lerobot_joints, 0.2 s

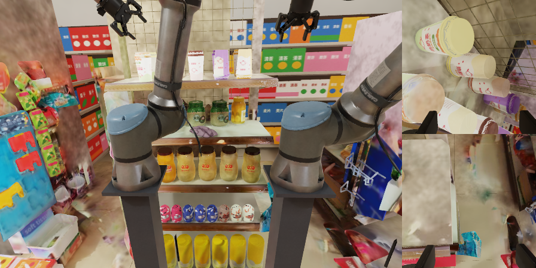R joints -74 -55 -111 -79 82 15, 375 -321 151, 46 -2 -89, -2 -100 2, 87. L joints -33 -73 -91 -126 45 25, 426 316 216, 50 -57 -66, 42 -50 75, 88. Camera -565 2 112, 93 6 -36, 5 -100 -3
{"right_j1.pos": -74.0, "right_j2.pos": -55.0, "right_j3.pos": -111.4, "right_j4.pos": -78.5, "right_j5.pos": 82.5, "right_j6.pos": 14.7, "right_grip.pos": 100, "left_j1.pos": -32.5, "left_j2.pos": -72.6, "left_j3.pos": -90.6, "left_j4.pos": -125.6, "left_j5.pos": 45.0, "left_j6.pos": 25.5, "left_grip.pos": 100}

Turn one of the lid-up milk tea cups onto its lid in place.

{"right_j1.pos": -74.0, "right_j2.pos": -55.0, "right_j3.pos": -111.4, "right_j4.pos": -78.5, "right_j5.pos": 82.5, "right_j6.pos": 14.7, "right_grip.pos": 100, "left_j1.pos": -37.4, "left_j2.pos": -70.3, "left_j3.pos": -90.5, "left_j4.pos": -137.1, "left_j5.pos": 39.0, "left_j6.pos": 12.0, "left_grip.pos": 100}
